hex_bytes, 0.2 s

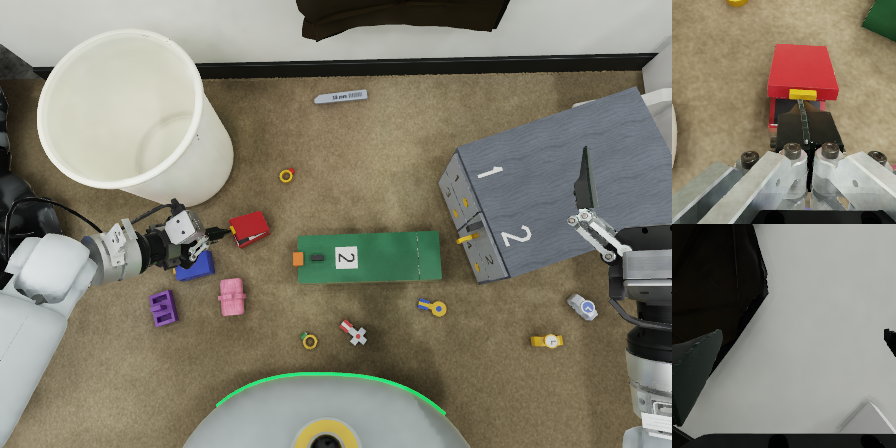R 250 386 150, -10 -18 98, 79 -61 -3, 100. L -260 793 142, 56 77 31, 49 0 -87, 0. Camera 860, -7 98 19, 100 7 0

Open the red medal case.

80080080080080080000094280283B800800800FFF
